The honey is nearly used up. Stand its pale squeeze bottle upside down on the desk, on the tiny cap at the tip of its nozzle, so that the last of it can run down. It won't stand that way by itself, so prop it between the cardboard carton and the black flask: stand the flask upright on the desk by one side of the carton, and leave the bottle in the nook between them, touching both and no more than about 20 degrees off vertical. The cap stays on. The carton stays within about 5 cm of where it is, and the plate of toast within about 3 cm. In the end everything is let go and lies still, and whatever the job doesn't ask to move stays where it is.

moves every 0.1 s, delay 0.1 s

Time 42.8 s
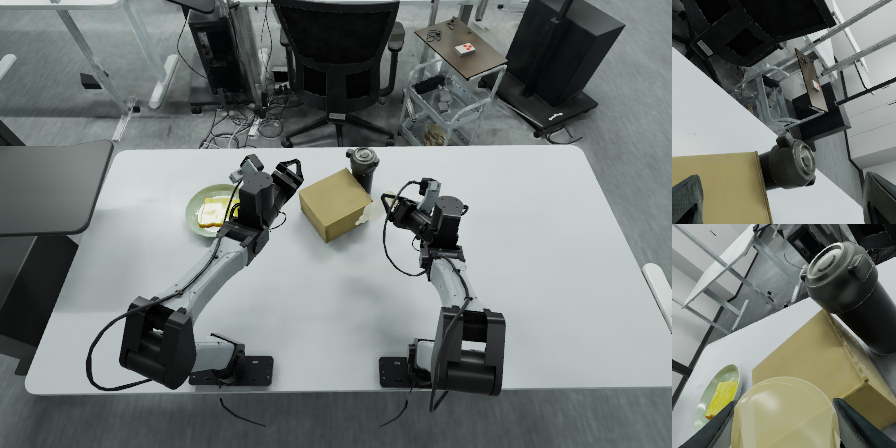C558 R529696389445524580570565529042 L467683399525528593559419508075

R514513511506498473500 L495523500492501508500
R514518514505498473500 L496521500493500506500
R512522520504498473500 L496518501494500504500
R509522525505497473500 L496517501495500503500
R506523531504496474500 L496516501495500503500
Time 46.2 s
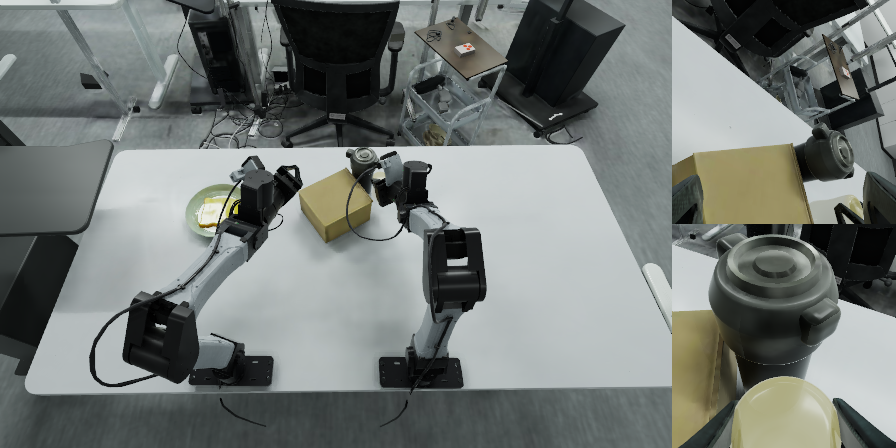C558 R525715419462546580589495545042 L465689399523537590566426514075

hold
hold
hold
hold
R495503501
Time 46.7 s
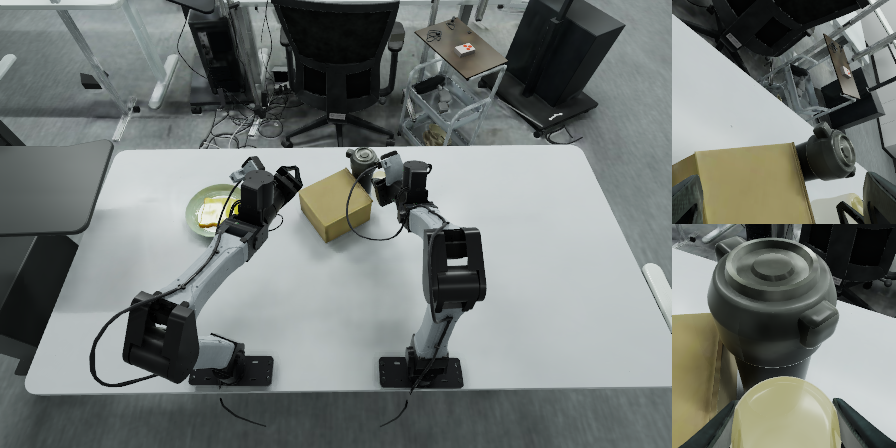C558 R525715420461545580589496545042 L465689399523537590566426514075

R491506503
R489509503501499500500
R489510503
R495509502
R499511501
R502509500
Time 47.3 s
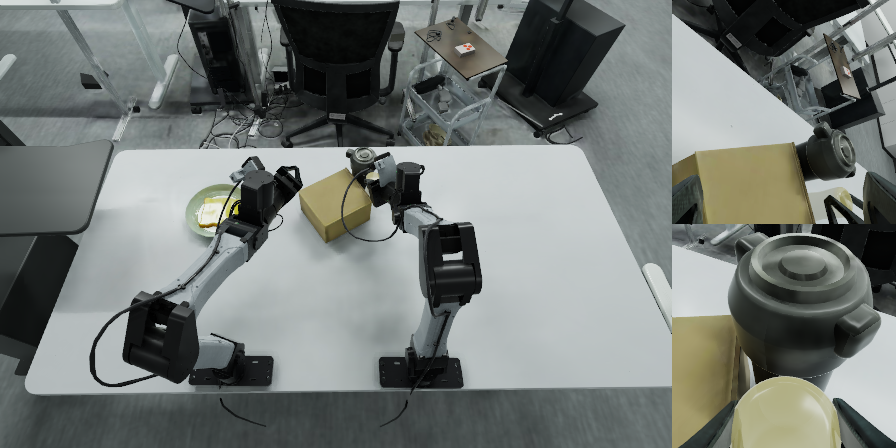C558 R520718421459544580588496548042 L465689399523537590566426514075

R502512499498502498500
R501514498497502497500
R500514498497501497500
R499513499496501495500
R498511501496502493500
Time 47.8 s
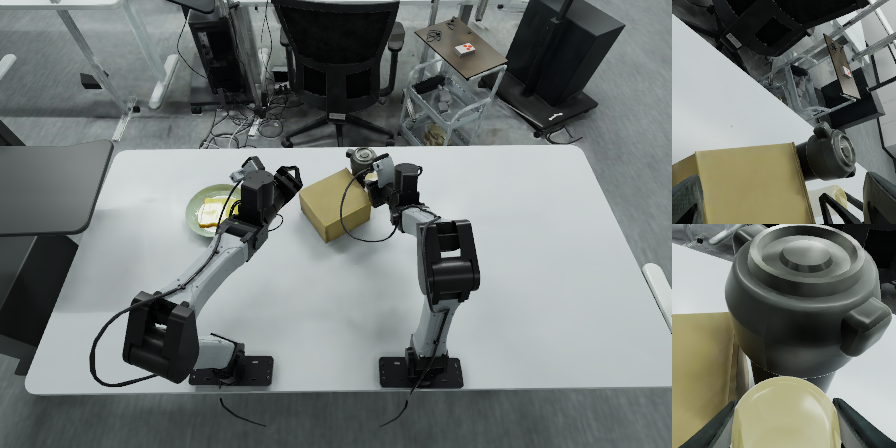C558 R520720422459545580588496547042 L465689399523537590566426514075

R498509501496502493500
R500508500496502494500
R504510497496502495500
R505511497496502496500
R505510496496501496500
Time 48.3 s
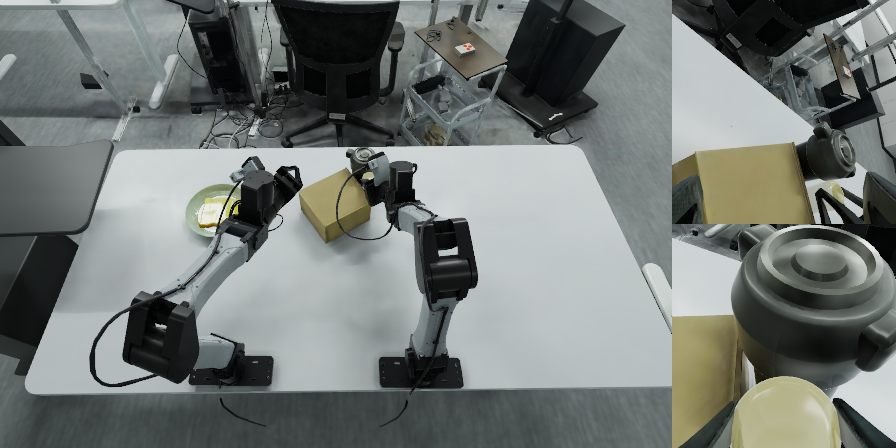C558 R518720423461547580588494547042 L465689399523537590566426514075

R504509497497501497500
R504509497497501497500
R504508497497501497500
R504508497497501497500
R504507497497501497500
R504507497497501497500
R504507497498501497500
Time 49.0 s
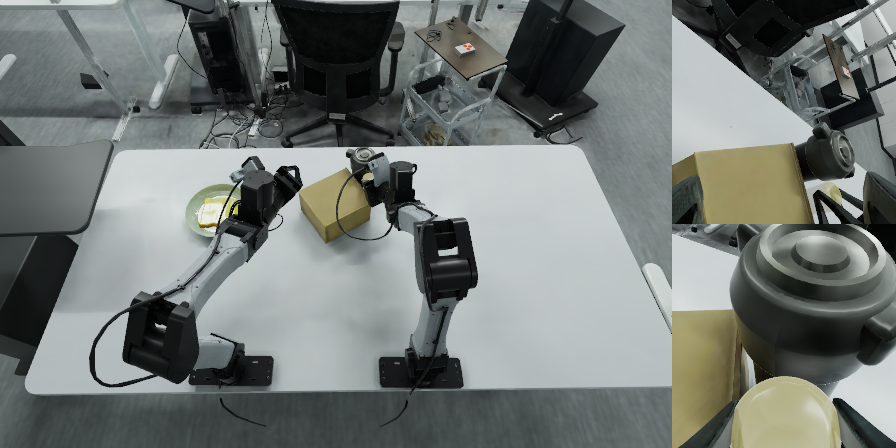C558 R518721422462548579588494547042 L465689399523537590566426514075

R504507498498501497500
R504507498498501497500
R504507498498501497500
R504507498498501497500
R504506498498501497500
R503506498498501497500
R502505498
R502504498
